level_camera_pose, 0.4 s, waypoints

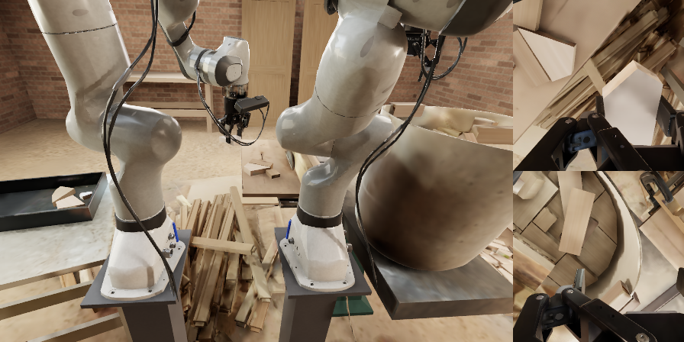R 409 92 753, -2 100 -2, -76 0 65, 87. L -74 346 918, -4 99 13, -72 6 -69, 51. Camera 599, 2 46 89, 100 -4 0
R602523438498600498424500565087 L482586480496599513428506431051

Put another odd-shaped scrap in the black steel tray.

R602523438498600498424500565088 L468576475491599514420501441011
